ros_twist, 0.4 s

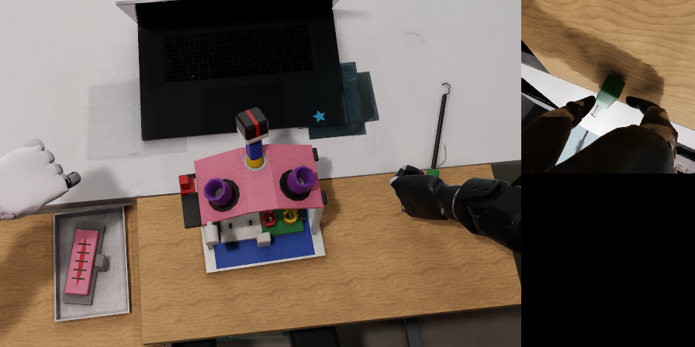R 523 -294 22, 59 -36 -72, 3 90 -43, 33, tips 11 91 162, 11 146 178, -5 100 117, -19 108 113, -38 117 111. L 458 293 229, 30 12 -95, 41 -91 1, 54, tips 9 94 159, 11 168 162, 26 112 111, 34 109 111, 57 108 108. Camera 117 6 1117, 37 -1 -93, -3 -100 0

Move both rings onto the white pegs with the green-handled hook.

right_twist: {linear: {x: -0.022, y: -0.014, z: 0.133}, angular: {x: 0.00, y: 0.02, z: 0.00}}
right_gripper: {position: 0.039}
right_thumb: {thumb_x: 0.000, thumb_y: 0.000, thumb_z: 0.000}
right_index: {index_x: 0.000, index_y: 0.000, index_z: 0.000}
right_middle: {middle_x: 0.000, middle_y: 0.000, middle_z: 0.000}
right_ring: {ring_x: 0.000, ring_y: 0.000, ring_z: 0.000}
right_little: {little_x: 0.000, little_y: 0.000, little_z: 0.000}
left_twist: {linear: {x: 0.000, y: 0.000, z: 0.000}, angular: {x: 0.00, y: 0.00, z: 0.00}}
left_gripper: {position: 0.057}
left_thumb: {thumb_x: 0.000, thumb_y: 0.000, thumb_z: 0.000}
left_index: {index_x: 0.000, index_y: 0.000, index_z: 0.000}
left_middle: {middle_x: 0.000, middle_y: 0.000, middle_z: 0.000}
left_ring: {ring_x: 0.000, ring_y: 0.000, ring_z: 0.000}
left_little: {little_x: 0.000, little_y: 0.000, little_z: 0.000}
